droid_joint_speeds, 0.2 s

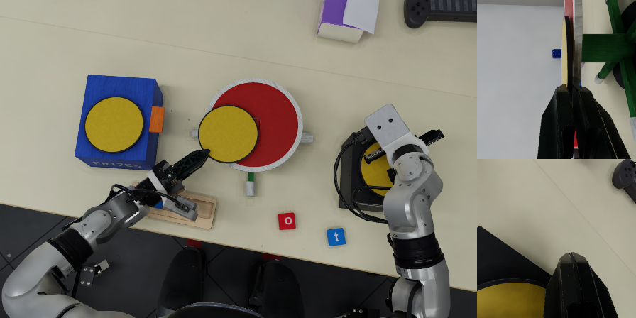R joints -49 -52 21 5 2 56 37, 416 -241 113, 73 5 -68, 52 -69 51, 0. L joints -20 61 -42 -6 38 -12 25, 312 91 102, 70 -71 1, 0 -1 -100, 3. Camera 134 -1 846, 24 4 -97, 16 -99 0

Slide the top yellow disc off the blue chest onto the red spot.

[0.00, 0.00, 0.00, 0.00, 0.00, 0.00, 0.00, 1.00, -0.05, -0.01, -0.02, 0.08, 0.01, -0.07, 0.03, 0.76]
